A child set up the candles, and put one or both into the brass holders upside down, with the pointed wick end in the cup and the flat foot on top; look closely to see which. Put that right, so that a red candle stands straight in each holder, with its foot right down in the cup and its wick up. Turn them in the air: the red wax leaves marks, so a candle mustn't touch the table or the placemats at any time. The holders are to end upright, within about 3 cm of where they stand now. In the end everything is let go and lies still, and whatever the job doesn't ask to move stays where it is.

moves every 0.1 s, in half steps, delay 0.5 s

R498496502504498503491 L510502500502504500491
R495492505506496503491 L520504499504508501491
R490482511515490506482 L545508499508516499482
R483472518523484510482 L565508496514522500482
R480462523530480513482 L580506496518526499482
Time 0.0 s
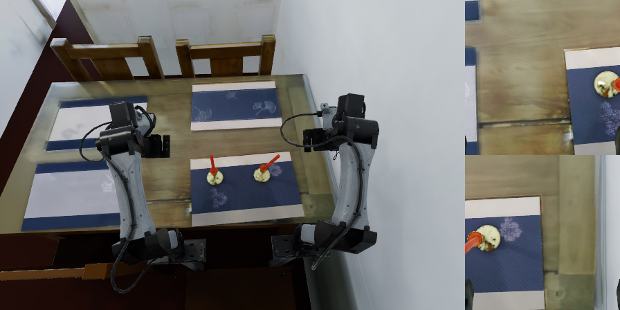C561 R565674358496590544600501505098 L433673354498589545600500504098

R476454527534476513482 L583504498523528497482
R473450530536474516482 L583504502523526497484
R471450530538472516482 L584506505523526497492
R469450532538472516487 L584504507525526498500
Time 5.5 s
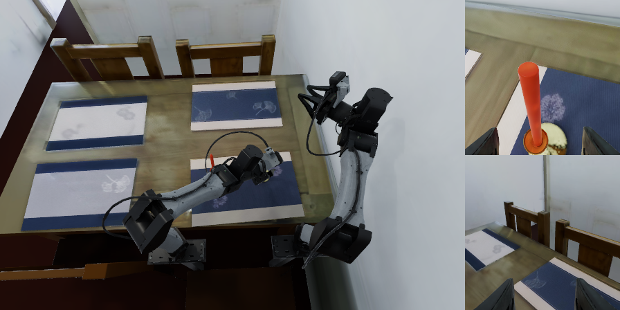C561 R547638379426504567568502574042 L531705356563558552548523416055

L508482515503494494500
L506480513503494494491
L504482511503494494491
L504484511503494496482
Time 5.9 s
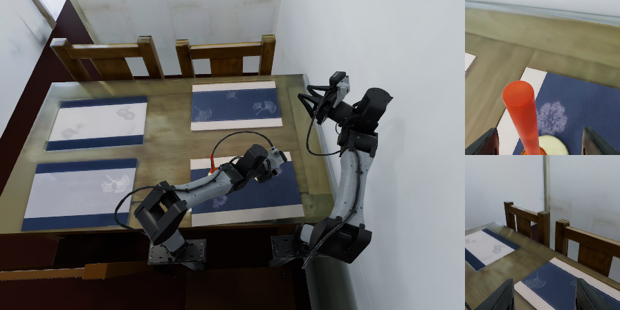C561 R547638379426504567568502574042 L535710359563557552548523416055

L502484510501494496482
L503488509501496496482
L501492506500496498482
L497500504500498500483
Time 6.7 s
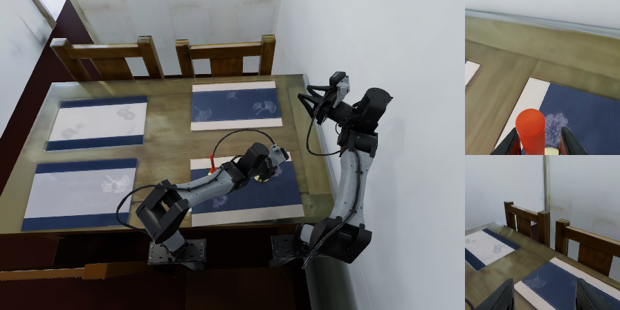C561 R547639379426505567568503574042 L537707361565554554550523417023

L498502500500500502495
L498496498500500502495
L500488498
L503472496
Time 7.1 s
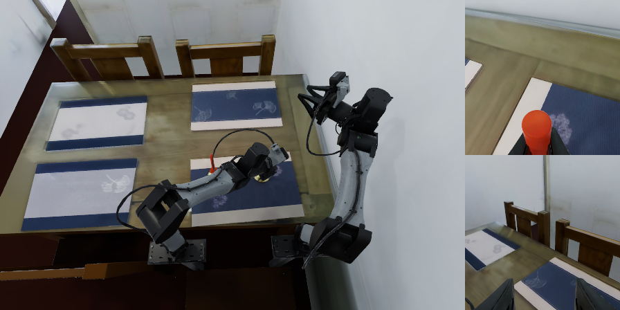C561 R547639379426505567568503574042 L537707361564554554551523417011

L503458494
L503442492
L499432492
L495420491
L491414491498500500490
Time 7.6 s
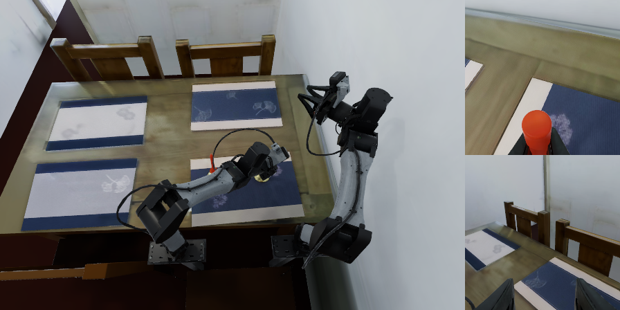C561 R547639379426505567568503574042 L537706362564554555551523417011

L483420493491498495490
L476432496485496492490
L469456505472494486490
L461472514463490480490
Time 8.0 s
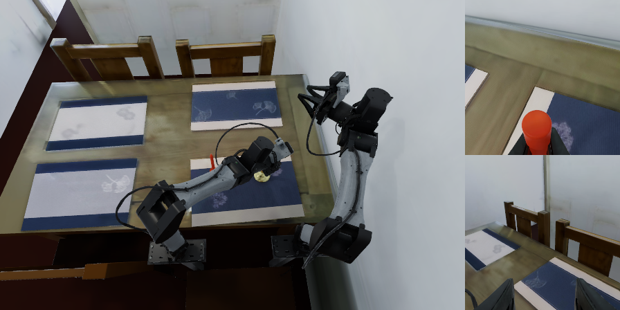C561 R547639379426505567568503574042 L540697362564554555551524417011

L461482518458490473490
L467488517454490471490
L474488514450492468490
L478486515450492468490
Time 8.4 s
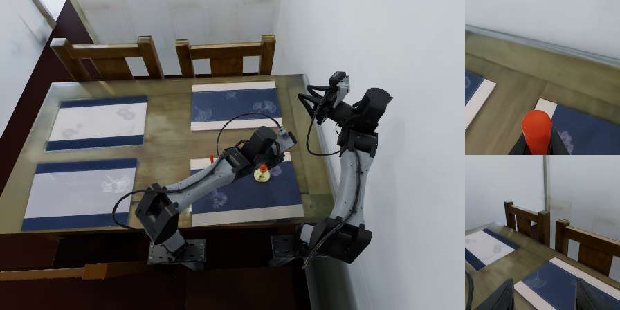C561 R547639379426505567568503574042 L539685363564554554553519418011

L479490517451492466490
L478496515448492468490
L478496515448492468490
L480492515448494468490
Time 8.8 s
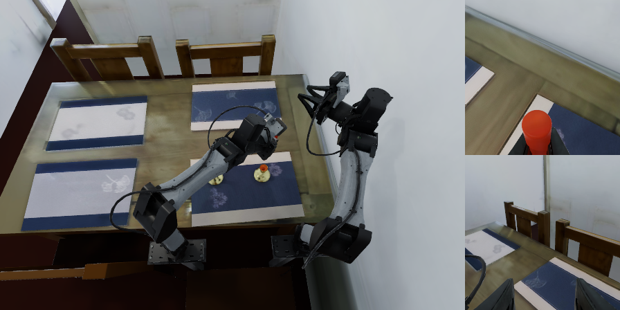C561 R547639379426505567568503574042 L533683369566556550561499421011

L480488515449494466490
L480488515449494466490
L478490515449492466490
L478488515449492466490
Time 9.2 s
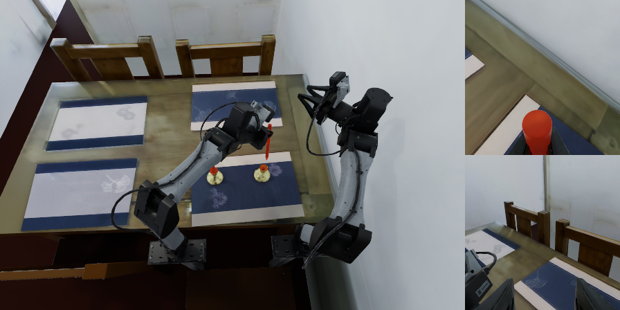C561 R547639379426505567568503574042 L528680375571555543565470431011

L478488515449492466490
L479486517451494464490
L479486517451494464490
L479484519451494464490
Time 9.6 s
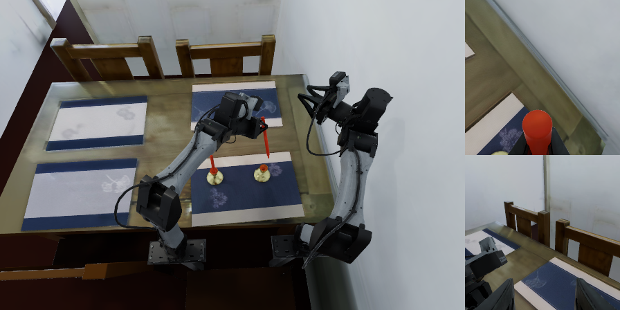C561 R547639379426505567568503574042 L524679380576553538564448443011

L479478521453492465490
L478474523453492463490
L476474523455492463490
L478474525455492463490
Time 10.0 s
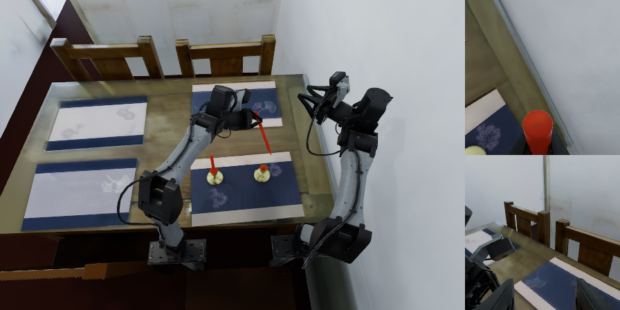C561 R547639379426505567568503574042 L519677386582548532557426466011

R494506499 L476474525455492463490
R488514498 L478472527457492463490
R472528498 L476472527457492463490
R462532494 L476472527457492463490
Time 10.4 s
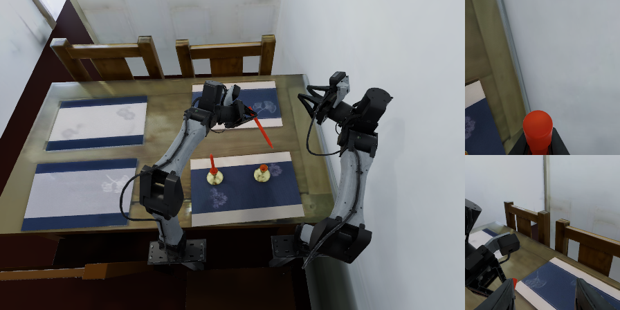C561 R547639379426505567568503574042 L516676390586543529548413486011

R453532491509502497500 L476472527457492463490
R453530491513504496500 L473472528457492463490
R454526495513506496500 L476474527459494465490
R462522498512508498500 L476478523464494468490
